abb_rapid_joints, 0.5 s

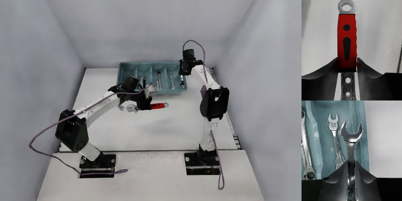R joints 9 124 114 -38 8 10, 554 -239 153, 69 -5 -73, -8 -100 -1, 14. L joints -35 95 74 -30 38 26, 280 0 163, 6 -79 -61, -97 -19 15, 34. Camera -109 9 852, 53 -2 -85, -2 -100 1
T_ROB_R: MoveAbsJ [8.9,124.0,114.0,-37.5,8.4,10.2], vmax, fine, tool0;
T_ROB_R: g_MoveTo 14.4;
T_ROB_L: MoveAbsJ [-34.8,94.7,74.1,-30.5,37.8,26.1], vmax, fine, tool0;
T_ROB_L: g_MoveTo 33.5;

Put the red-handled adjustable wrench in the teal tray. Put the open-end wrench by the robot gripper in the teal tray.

T_ROB_R: MoveAbsJ [11.6,138.8,130.4,-36.5,5.2,5.1], vmax, fine, tool0;
T_ROB_R: g_MoveTo 0.0;
T_ROB_L: MoveAbsJ [-33.4,97.3,81.0,-21.3,24.4,14.0], vmax, fine, tool0;
T_ROB_L: g_MoveTo 0.0;
